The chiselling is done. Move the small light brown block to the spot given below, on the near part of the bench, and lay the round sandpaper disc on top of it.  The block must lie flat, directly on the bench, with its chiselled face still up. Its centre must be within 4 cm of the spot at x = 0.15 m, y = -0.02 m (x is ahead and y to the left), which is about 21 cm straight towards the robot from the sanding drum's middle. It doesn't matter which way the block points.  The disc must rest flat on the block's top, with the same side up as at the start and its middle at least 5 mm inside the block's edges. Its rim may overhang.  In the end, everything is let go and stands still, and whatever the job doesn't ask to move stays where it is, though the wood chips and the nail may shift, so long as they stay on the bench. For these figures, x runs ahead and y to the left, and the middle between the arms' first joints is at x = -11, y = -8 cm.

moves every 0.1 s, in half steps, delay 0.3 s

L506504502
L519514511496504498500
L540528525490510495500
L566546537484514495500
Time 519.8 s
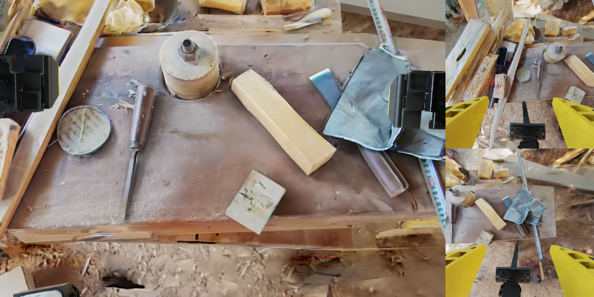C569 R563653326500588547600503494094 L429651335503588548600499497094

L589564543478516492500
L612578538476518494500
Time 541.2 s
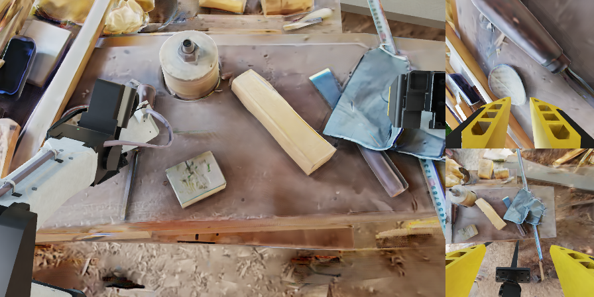C569 R563653326500588547600503494094 L441724339475589539548546426027

L493514485
L495510488
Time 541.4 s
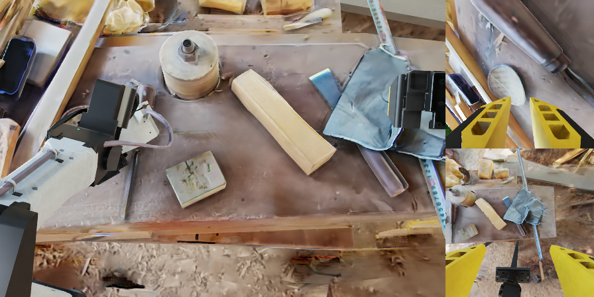C569 R563653326500588547600503494094 L441724339475589539548546426027

L496504494
hold
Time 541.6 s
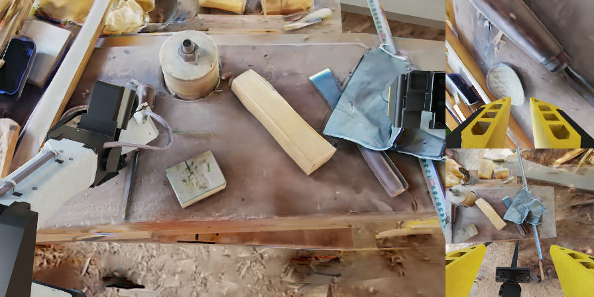C569 R563653326500588547600503494094 L441725339475589538548546425027

hold
hold
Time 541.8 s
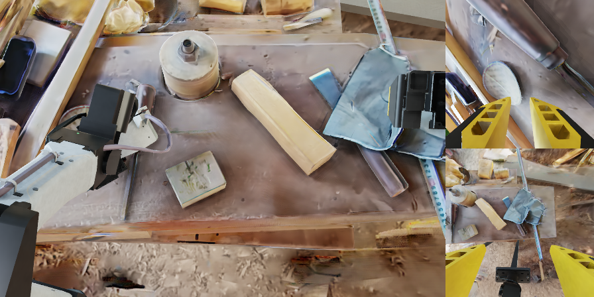C569 R563653326500588547600503494094 L440726338474589538548546425027

hold
L500506506
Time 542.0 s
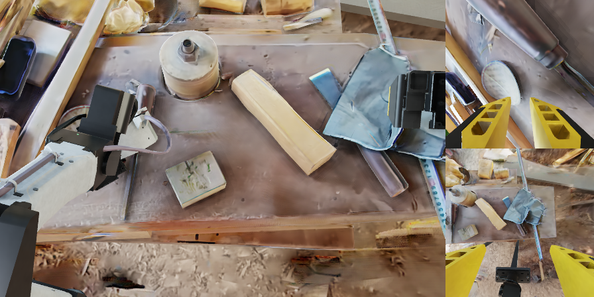C569 R563653326500588547600503494094 L440726337474589537548545425027

L501512510
L497516512
L493516508
L493510512
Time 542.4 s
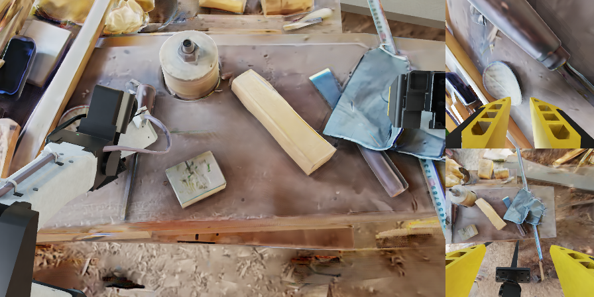C569 R563653326500588547600503494094 L440726338474588539548547426027

L493504516
L495502520
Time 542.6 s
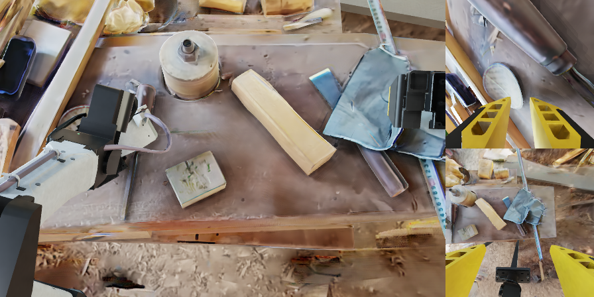C569 R563653326500588547600503494094 L440727339474588539548547426027

L496498524
L500496526
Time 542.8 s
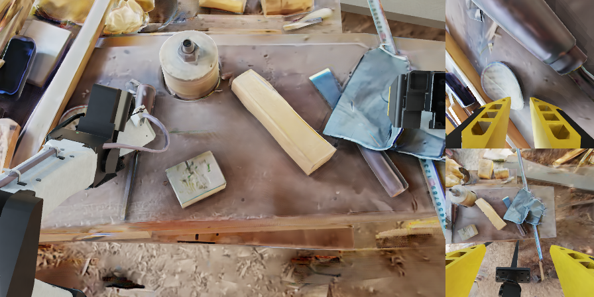C569 R563653326500588547600503494094 L439728339473589538548546426027

L504496522
L509496519
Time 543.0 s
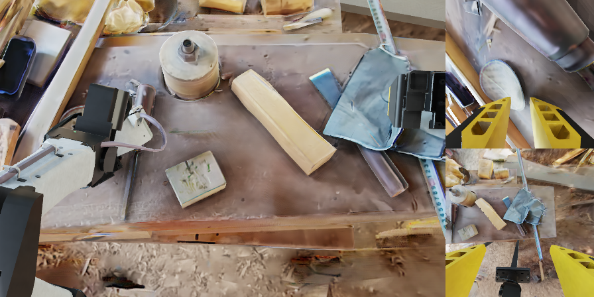C569 R563653326500588547600503494094 L437729340473589537548546425027

L511496517
L511496517
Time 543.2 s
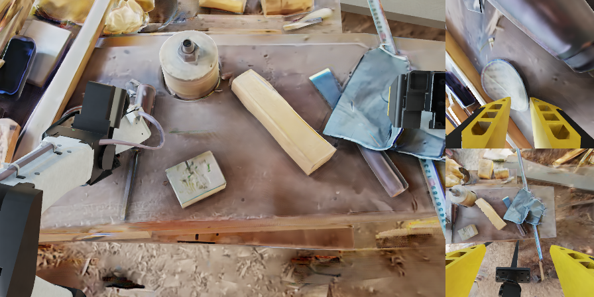C569 R563653326500588547600503494094 L437729340472589537548546425027

L511496517
L509496513
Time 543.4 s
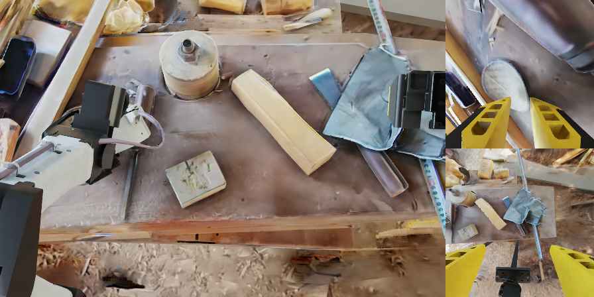C569 R563653326500588547600503494094 L436729341472589537548546425027

L505496508
L504496506
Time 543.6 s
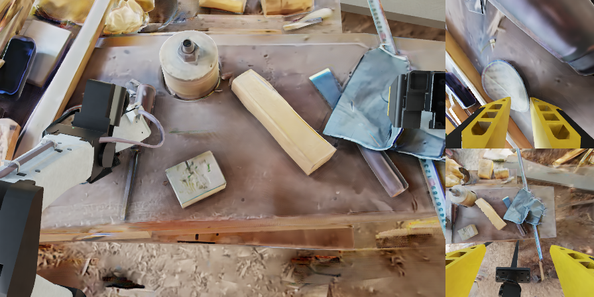C569 R563653326500588547600503494094 L437729341472588537548546425027

hold
hold
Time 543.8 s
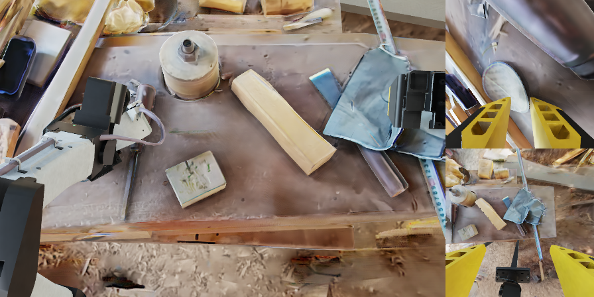C569 R563653326500588547600503494094 L437729342473589538548546425027

hold
L498504498
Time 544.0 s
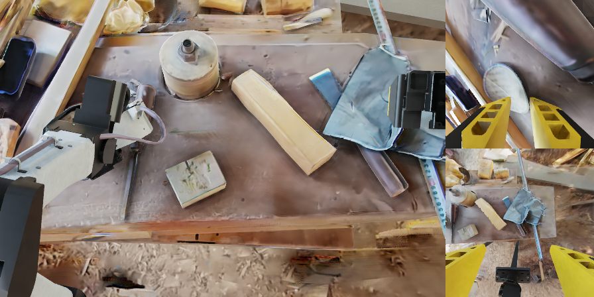C569 R563653326500588547600503494094 L438728343474589538548546425027

L498506498
L498508498498500500473
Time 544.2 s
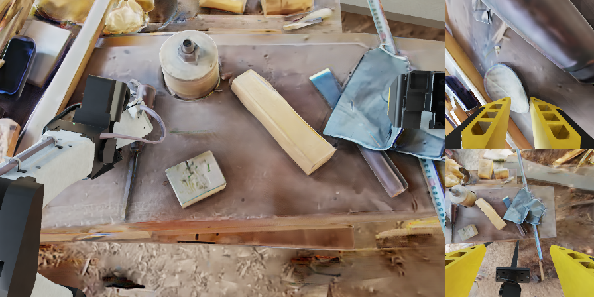C569 R563653326500588547600503494094 L438728343474589538548546425027

L500508498500500500473
L498504500500498502493
L498506496500500502495
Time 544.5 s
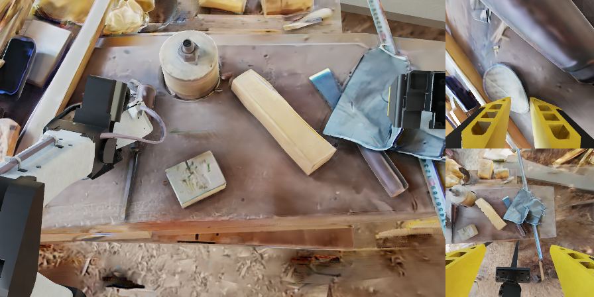C569 R563653326500588547600503494094 L438729343474589538548546425017

L498506496498500500495
L500508496498500500495
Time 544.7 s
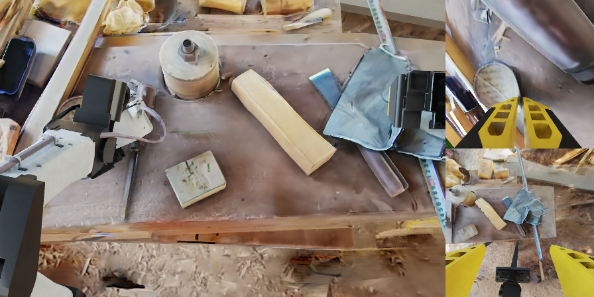C569 R563653326500588547600503494094 L438729343474589538548546425006

L500508496
L498506496
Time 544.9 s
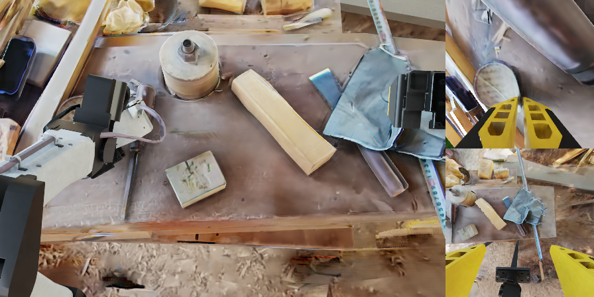C569 R563653326500588547600503494094 L438729343474589538548546425006

L498506496
L500506494
L498506496
L498506496
L500486494
L498466494
L500432494
L502406494
L506384500508500499500
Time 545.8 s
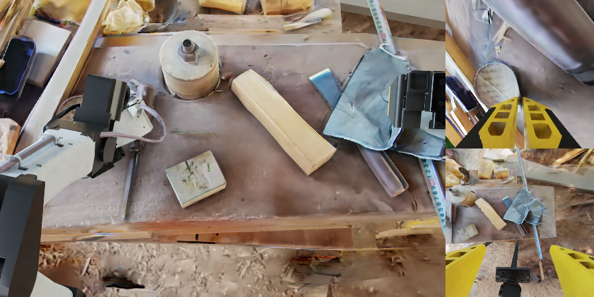C569 R563653326500588547600503494094 L438728343474589538548546425005

L510374507512500497500
L509406509512500497500
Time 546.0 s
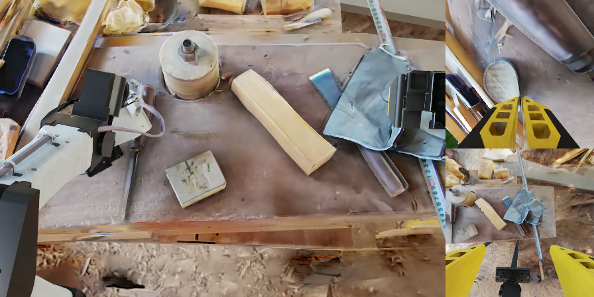C569 R563653326500588547600503494094 L437724341473590534548543423004

L507444511512498497500
L506474502508498499500
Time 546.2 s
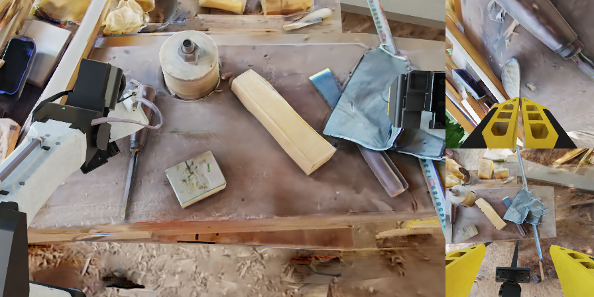C569 R563653326500588547600503494094 L437716340473590533548542423002

L504482498
L504482498
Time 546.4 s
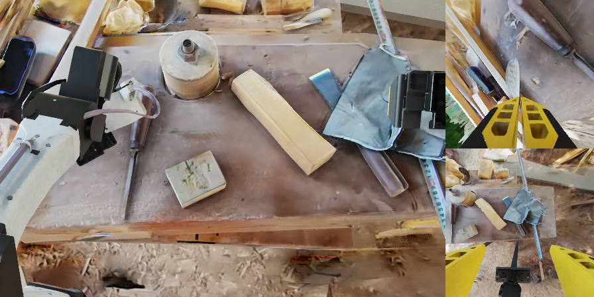C569 R563653326500588547600503494094 L437709342473590535548544424001

L504482498
L504482500
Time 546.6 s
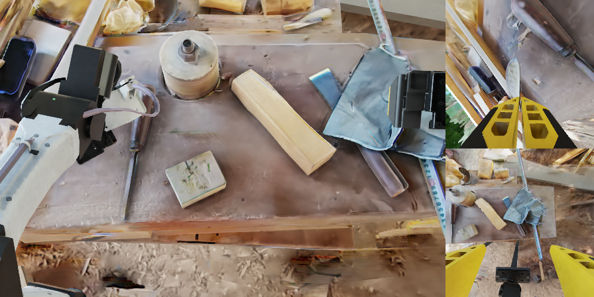C569 R563653326500588547600503494094 L437709342473590535548544424001

L502486502
L500492502
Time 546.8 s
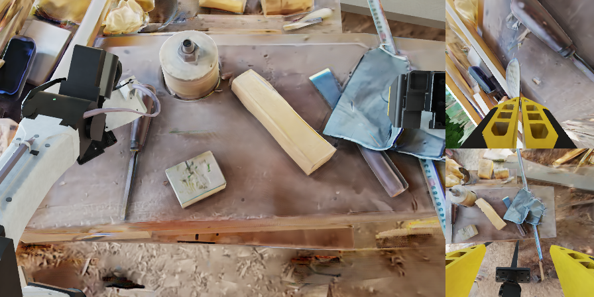C569 R563653326500588547600503494094 L438709341474590536548544424001

L498494502
L498496502
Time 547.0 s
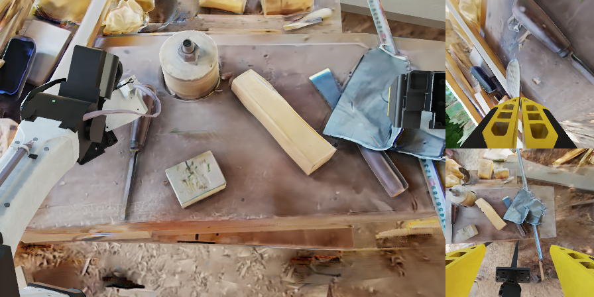C569 R563653326500588547600503494094 L438708341474589537549545425001

hold
hold
